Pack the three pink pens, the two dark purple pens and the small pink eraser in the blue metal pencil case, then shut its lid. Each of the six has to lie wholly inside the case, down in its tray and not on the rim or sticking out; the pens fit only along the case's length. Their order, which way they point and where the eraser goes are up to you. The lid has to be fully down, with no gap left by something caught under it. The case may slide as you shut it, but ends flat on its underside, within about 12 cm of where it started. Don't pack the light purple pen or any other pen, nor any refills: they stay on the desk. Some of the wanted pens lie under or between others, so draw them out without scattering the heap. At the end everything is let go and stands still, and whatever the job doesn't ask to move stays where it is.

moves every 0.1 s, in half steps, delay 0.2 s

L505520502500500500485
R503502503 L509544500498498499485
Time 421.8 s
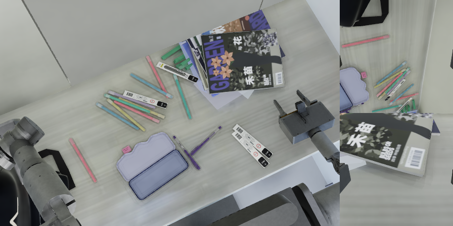C572 R596865382463538585592499540080e665839248 L403800323487595530460468586080e459681256

R505502504 L513556499498500499480e511522540
R504500502 L515560500498500499484e512526542
L512560497497498501479
L514560498497498501484
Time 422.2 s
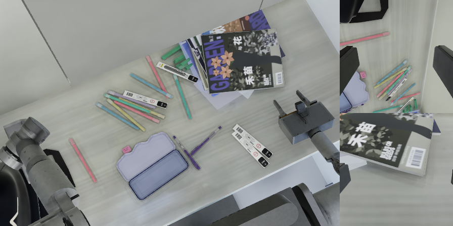C572 R596865382463538585592499540080e665839248 L406807325488594531461467586052e459683260

L514558498496498498481
L512556497496500498486
L506534496
L503516493
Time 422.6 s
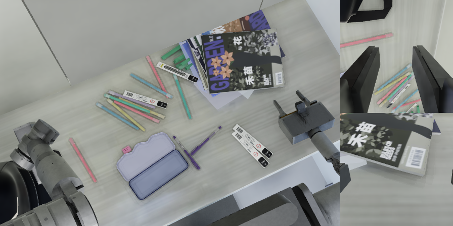C572 R596866382463538585592499540080e665839248 L408816326487594530460467586023e459686266

L501506494
L498504495
L498506495
L498506495
L498506495
L498504495
L499504493
L499506493
L498506495
L498506495
L498504495
L502510501501496498500e494502504
L510522517507488494500e480506511
L521538536513478486500e462514521
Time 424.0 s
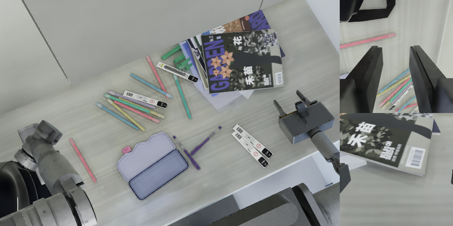C572 R596865382463538585592499540080e665839248 L409820326487595530461468586019e458688268

L533554549516466479500e444522532
L535568555518454473500e430530539
L538578552518444469500e417540544
L531586538515432465500e410550546
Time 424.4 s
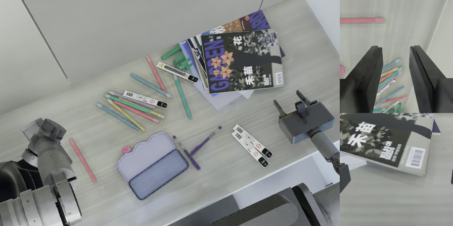C572 R596865382463538585592499540080e665839248 L414827336491592539441464572019e450691273

L528592521512426464500e404560543
L518596499503420464500e403568540
L521600481498418464500e407574538
L511608459491404466500e403584536
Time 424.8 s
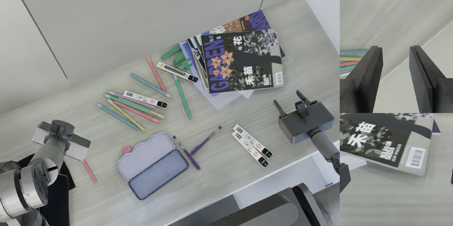C572 R596865382463538585592499540080e665839248 L418840345490588546410473534019e435699280

L519602436483420469500e418582527
L518584429480432476500e431570518
L515568430482444481500e442560512
L518550440484458486500e457548507
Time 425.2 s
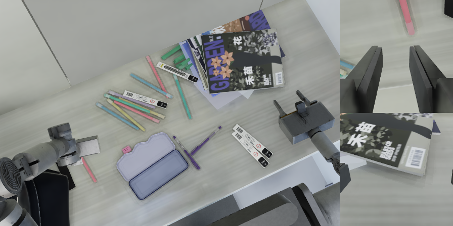C572 R596865382463538585592499540080e665839248 L422860338486593534404496471019e416714286

L510532458488476493500e474530504
L505516478493492495500e488514501
L500508489
L498506490
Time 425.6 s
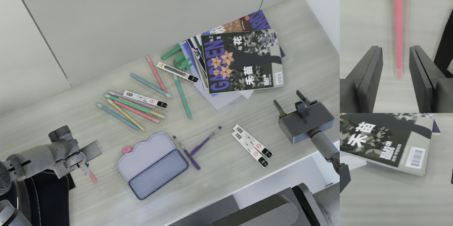C572 R596865382463538585592499540080e665839248 L425868329487597522415501448019e408722288

L498506490
L498504490
L500506491
L500506491
L500506491
L500504491
L498504490
L498506490
L500506491
L500506491
L500506491
L496526494497498501500
L492546499
L490556502
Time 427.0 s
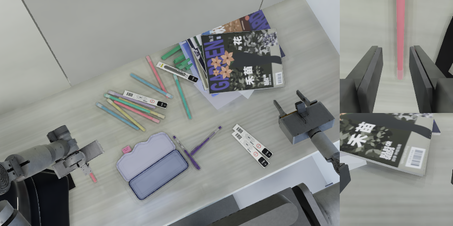C572 R596865382463538585592499540080e665839248 L425868330488597522415501447019e408723288

L490560502497498501500
L494548499
L498534495
L499522493
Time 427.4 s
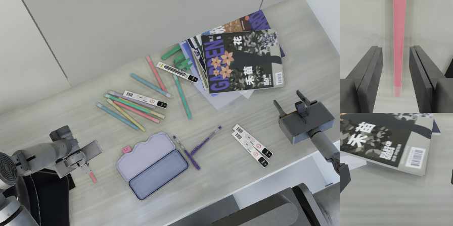C572 R596865382463538585592499540080e665839248 L423878332487597521416501446019e409730292

L499516493
L498510495500500500487
L500506496500500500487
L501504494
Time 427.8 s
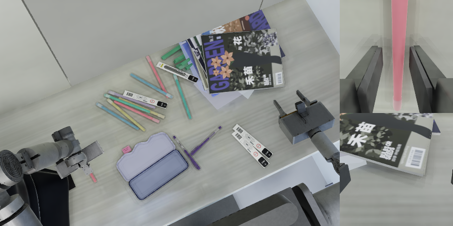C572 R596865382463538585592499540080e665839248 L423882332487597521416501446014e410733294

L499504493
L499504493
L501504494
L499504493
L499502493
L498502495
L498504495
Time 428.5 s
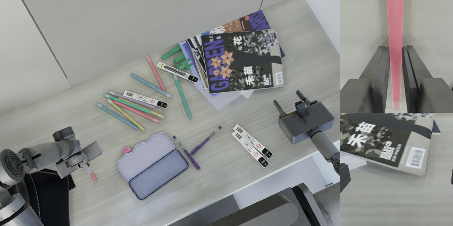C572 R596865382463538585592499540080e665839248 L423882332487597522416501446009e411733295

L501504494
L501504494
L499504493
L499504493
L499504493
L498502495
L501502494
L499482493
L500462491
L520448489500514500500
L542440490500530500500
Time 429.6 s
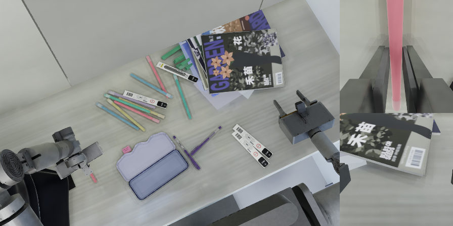C572 R596865382463538585592499540080e665839248 L423880331487597521415500447009e411732294

L571462488500550500500
L593488487500564500500
L602502482497570501500
L603504480497570501500
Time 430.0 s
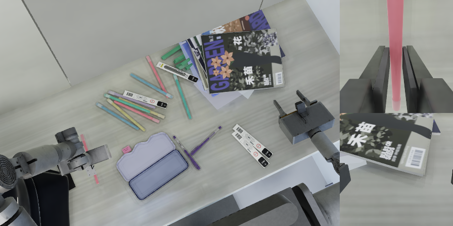C572 R596865382463538585592499540080e665839248 L433870330493597525404500472009e411724290

L603502480498568499500
L603502480498570499500
L602504482498568499500
L604504482498568499500
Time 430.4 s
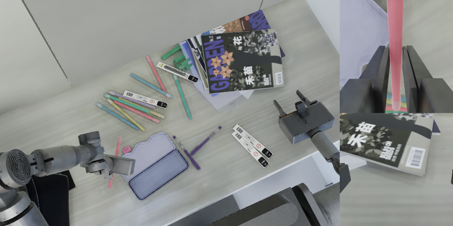C572 R596865382463538585592499540080e665839248 L455870327505597525403499525009e417725293

L596504481498564499500
L589504482498556499500
L572504486498544499500
L558504486499534497500
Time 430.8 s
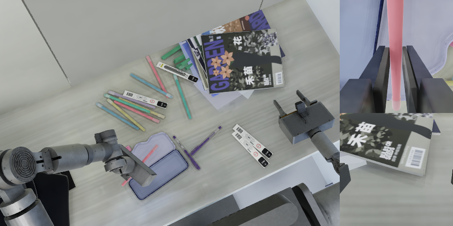C572 R596865382463538585592499540080e665839248 L473870325515597520424499565009e418730296

L531504490498518499500
L508504492
L500504496
L498504495
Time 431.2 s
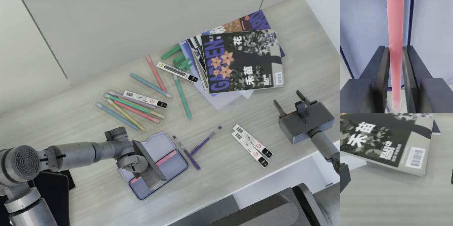C572 R596865382463538585592499540080e665839248 L485870323520597515443499582009e418736298

L498502495
L498502495
L498504495
L500504496
L500502496
L499502493
L499504493
L498504495
L498502495
L496518498
L496536500
L497538497
L499530493
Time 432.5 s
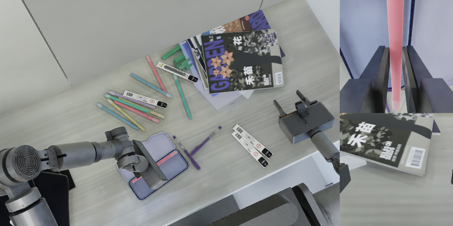C572 R596865382463538585592499540080e665839248 L485872324520597515443499582009e418737299

L499522493
L499518493
L498512495498500499505
L498506495498500499505
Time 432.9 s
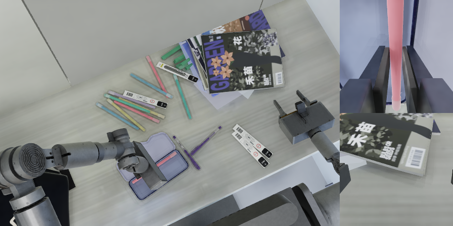C572 R596865382463538585592499540080e665839248 L485877324520597515443499582009e420741300

L500504496
L500504496
L498502495
L499502493
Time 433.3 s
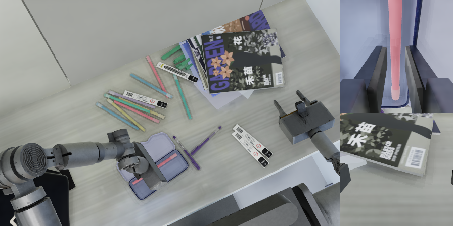C572 R596865382463538585592499540080e665839248 L485878324520597515443499582013e420742301

L499504493
L498504495
L500502496
L500502496
L498502495
L498504495
L498504495
L498502495
L500502496
L498482499499502502500
L498460504499506502500
L496454538495530507500
L493460571493550512500
L496472592492558514505
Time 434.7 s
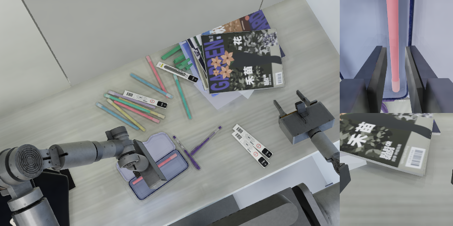C572 R596865382463538585592499540080e665839248 L484873325518597513449498586013e418742300

L498484600495564517505
L501496601496566518500
L502506599498568519500
L502512589502560516500
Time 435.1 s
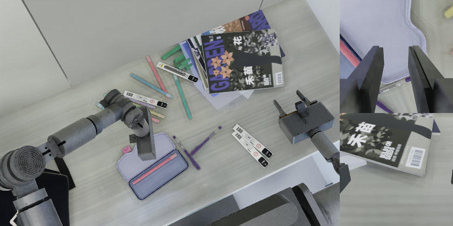C572 R596865382463538585592499540080e665839248 L481867345509600502494498600017e419751302

L503514578502552514500
L501514553501538512500
L504514535501526507500
L502510514501512503500
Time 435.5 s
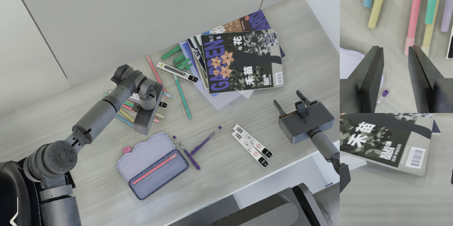C572 R596865382463538585592499540080e665839248 L481867364498600503536498593017e433759307

L502506501
L498504495
L498504495
L498504495
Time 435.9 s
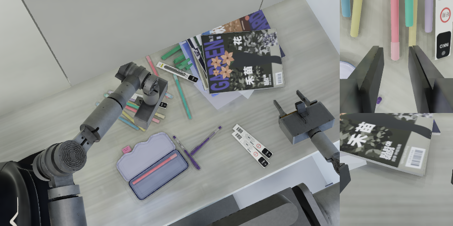C572 R596865382463538585592499540080e665839248 L481868368496600504543498590017e437762307

L500504496
L500504496
L500504496
L498504495
L498504495
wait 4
L498522499
L496544498
L495548496
L496542494
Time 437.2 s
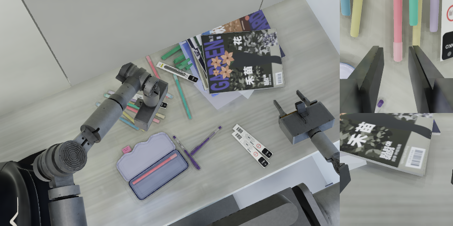C572 R596865382463538585592499540080e665839248 L481871367496600504544498590017e437764307

L497524497
L499508497
hold
hold
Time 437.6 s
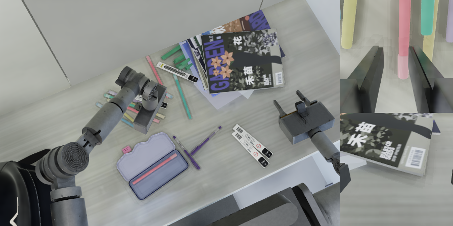C572 R596865382463538585592499540080e665839248 L480878366496600503543499590017e438768307

hold
L501510503
L501520503
L502520501
L500516500
L500512500
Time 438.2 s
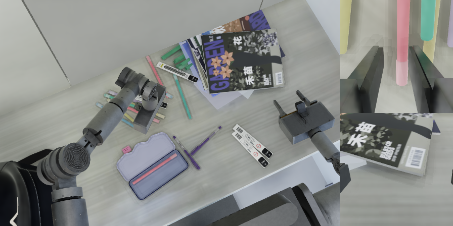C572 R596865382463538585592499540080e665839248 L480880367496600503543499590017e438770307

L501510498
L500506500499500502489
L500504500499500502489
hold
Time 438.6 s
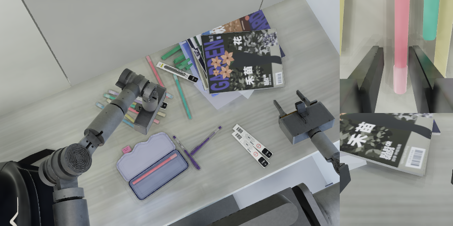C572 R596865382463538585592499540080e665839248 L480883367496600503543499590014e439772307

hold
hold
hold
L501476498
L500450500
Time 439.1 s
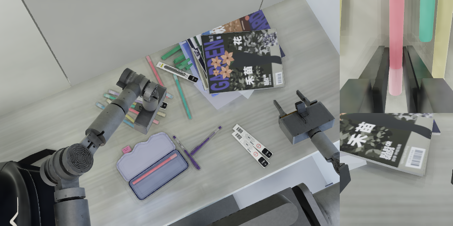C572 R596865382463538585592499540080e665839248 L480883367495600503543499590009e439771308

L511440474500482500500
L527438449501462498500
L543462416500446500500
L552484396502434501500
